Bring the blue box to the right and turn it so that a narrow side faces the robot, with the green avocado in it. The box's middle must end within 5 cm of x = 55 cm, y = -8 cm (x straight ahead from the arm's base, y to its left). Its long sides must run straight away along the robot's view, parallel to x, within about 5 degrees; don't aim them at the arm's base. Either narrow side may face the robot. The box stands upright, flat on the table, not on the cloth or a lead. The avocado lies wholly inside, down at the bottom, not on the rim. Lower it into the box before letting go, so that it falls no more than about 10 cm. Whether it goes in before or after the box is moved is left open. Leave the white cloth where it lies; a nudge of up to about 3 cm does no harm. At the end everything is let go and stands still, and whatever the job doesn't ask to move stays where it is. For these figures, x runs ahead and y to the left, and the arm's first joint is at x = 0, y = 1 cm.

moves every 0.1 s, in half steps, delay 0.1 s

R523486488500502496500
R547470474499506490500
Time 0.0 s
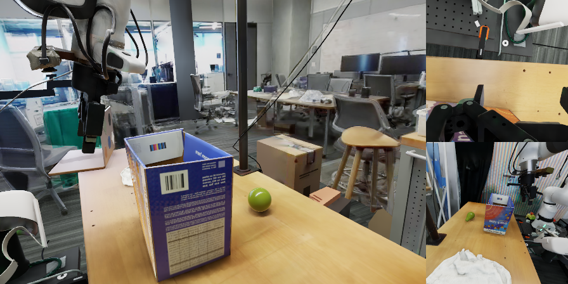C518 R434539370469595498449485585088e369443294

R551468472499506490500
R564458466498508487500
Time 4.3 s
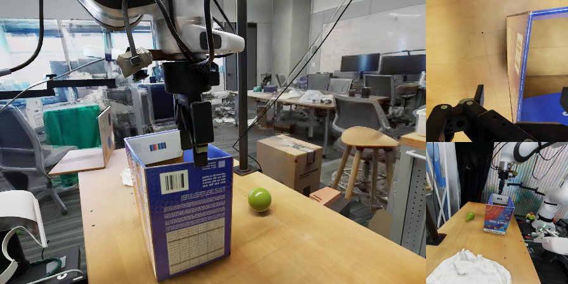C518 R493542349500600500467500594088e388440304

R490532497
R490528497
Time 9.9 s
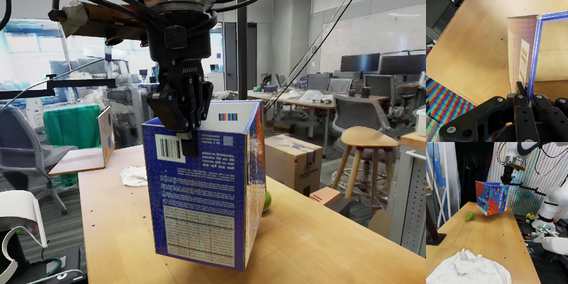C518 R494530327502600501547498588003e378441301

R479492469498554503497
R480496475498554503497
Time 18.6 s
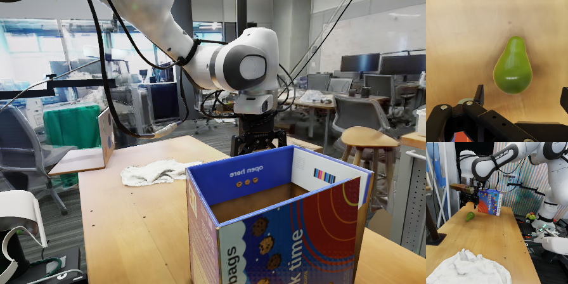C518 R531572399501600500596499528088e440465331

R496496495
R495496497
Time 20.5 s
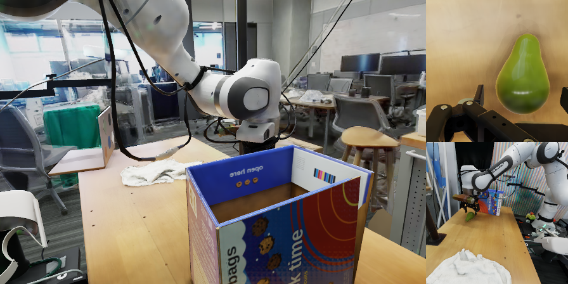C518 R531589397498600498596502528088e445471333

R507532504
R507530504
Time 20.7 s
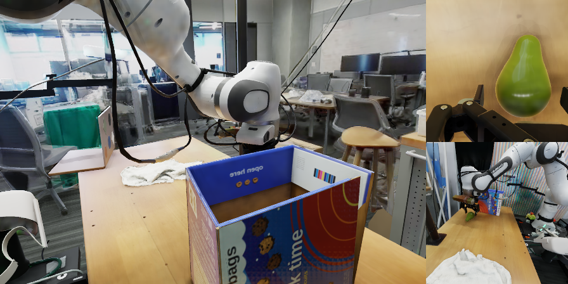C518 R531590397498600499596502528088e446471334

R505524503
R505518503
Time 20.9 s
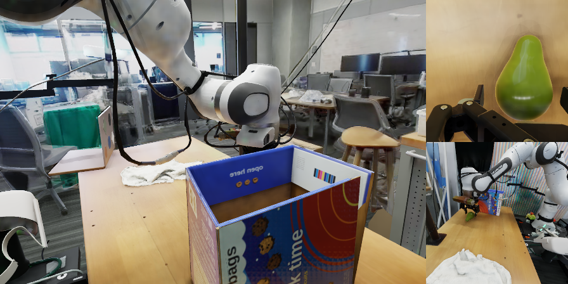C518 R531592397498600499596502528088e446472334

R505512503
R505510503
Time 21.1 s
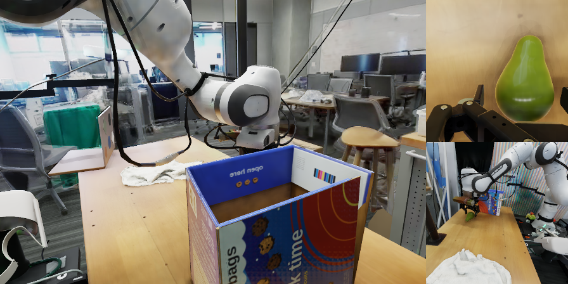C518 R531592397498600499596502528088e446472334

R505510503
R503510502
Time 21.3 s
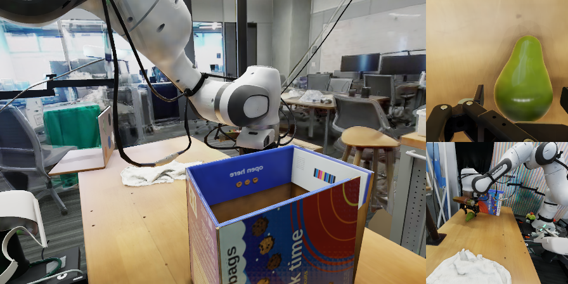C518 R531592397499600499596501528088e446472334

R502508501
hold
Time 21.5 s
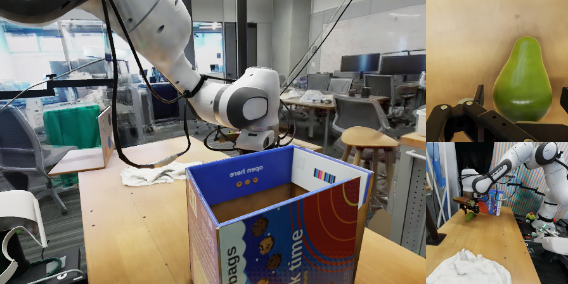C518 R531593397500600500596500528088e446472334

hold
hold
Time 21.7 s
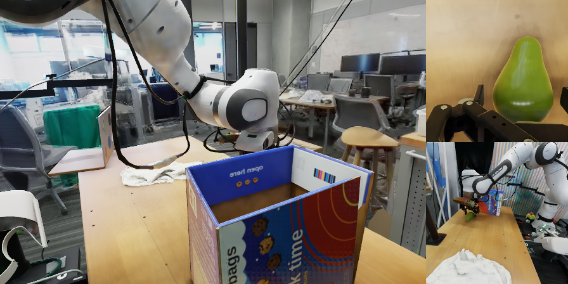C518 R531594397500600500596500528088e446472334

hold
hold
R500498500499500502460
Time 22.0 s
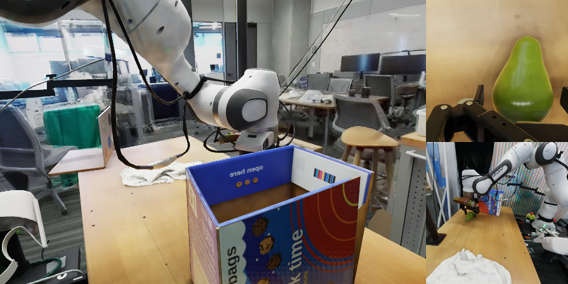C518 R531594397500600500596500528088e446472334

R500498500499500502460
R500498500499500502460
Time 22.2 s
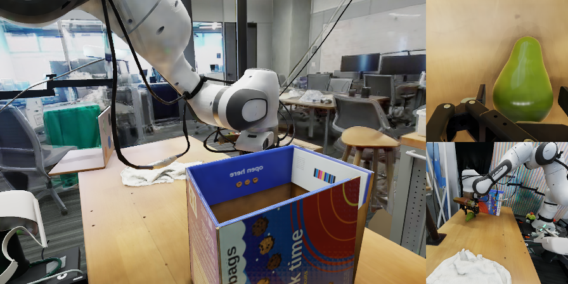C518 R531594397500600500596500528076e446472334

R500498500499500502460
R500498500499500502460
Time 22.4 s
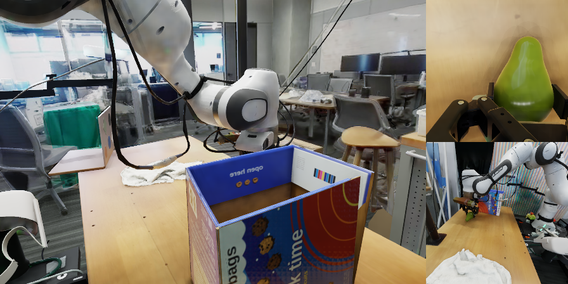C518 R531594397501600500596500528063e446472334

R498500499499500502460
R498500499499500502460
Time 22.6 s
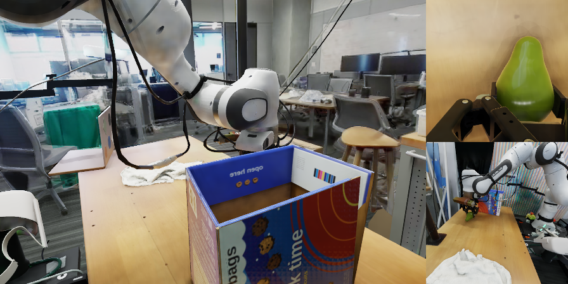C518 R531593397501600500596499528060e446472334

R498500499499500502460
hold
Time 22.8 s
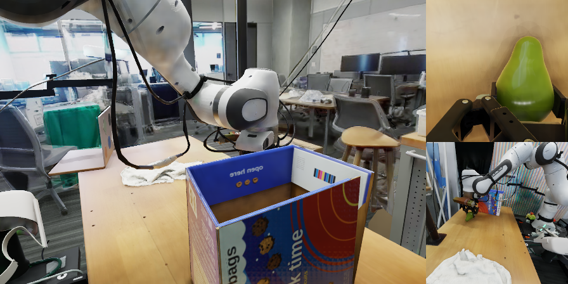C518 R531593397500600500596500528060e446472334

hold
hold
hold
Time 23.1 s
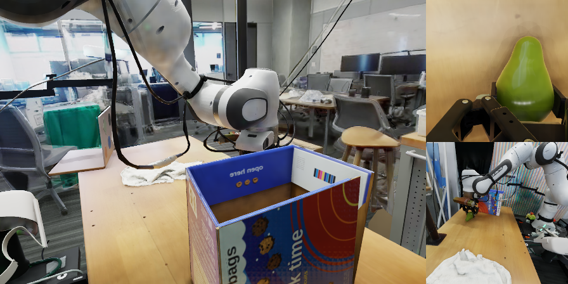C518 R531593397500600500596500528060e446472334

R499464497
R499428495
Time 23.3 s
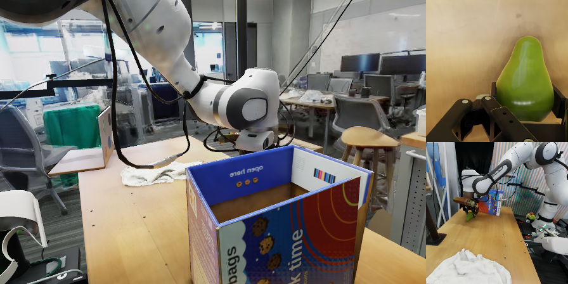C518 R531593397500600499596501528060e446472334

R492386486503498499490
R482354476503496499490
